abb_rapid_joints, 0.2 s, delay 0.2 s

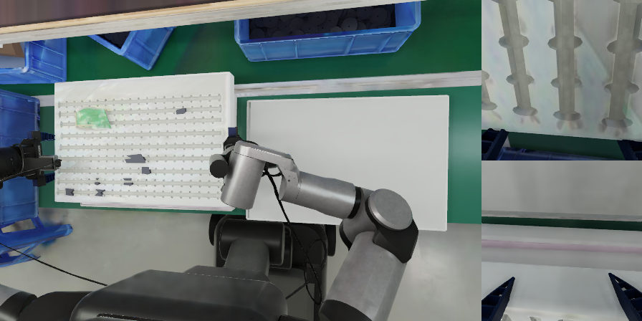R joints -45 -33 51 -115 -47 83 72, 306 16 157, 12 30 -95, -99 0 -13, 102. L joints -47 94 -82 -61 -50 -50 35, 307 593 162, 13 -7 -99, -99 1 -13, 102. Camera 300 -198 995, -1 22 -98, 0 -98 -22
T_ROB_R: MoveAbsJ [-45.0,-32.5,51.0,-114.9,-47.2,83.4,71.7], vmax, fine, tool0;
T_ROB_R: g_MoveTo 102.2;
T_ROB_L: MoveAbsJ [-47.5,93.7,-81.6,-61.4,-50.4,-50.1,35.2], vmax, fine, tool0;
T_ROB_L: g_MoveTo 102.2;

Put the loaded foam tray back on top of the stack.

T_ROB_R: MoveAbsJ [-43.7,-29.8,51.3,-111.8,-46.9,77.1,68.7], vmax, fine, tool0;
T_ROB_L: MoveAbsJ [-46.2,88.9,-80.7,-53.6,-47.6,-52.2,39.9], vmax, fine, tool0;
